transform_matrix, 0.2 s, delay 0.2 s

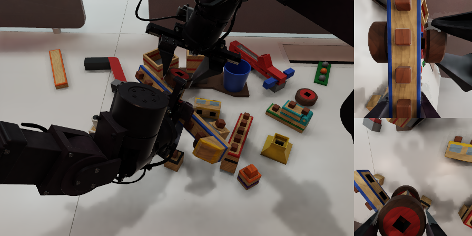R 370 27 169, 8 33 -94, -3 -94 -34, 52. L 296 18 141, 79 -46 -40, 25 -35 90, 31. Camera -74 40 533, 68 -2 -74, 0 -100 2
right matrix: 0.996 -0.034 0.082 0.370 -0.060 -0.940 0.335 0.027 0.066 -0.339 -0.939 0.169; gripper: 0.052
left matrix: 0.554 0.255 0.793 0.296 0.817 -0.350 -0.458 0.018 0.160 0.902 -0.402 0.141; gripper: 0.031

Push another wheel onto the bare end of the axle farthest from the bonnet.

right matrix: 0.996 -0.036 0.076 0.371 -0.059 -0.940 0.337 0.027 0.059 -0.341 -0.938 0.163; gripper: 0.010
left matrix: 0.553 0.249 0.795 0.298 0.818 -0.342 -0.461 0.015 0.157 0.906 -0.393 0.143; gripper: 0.000
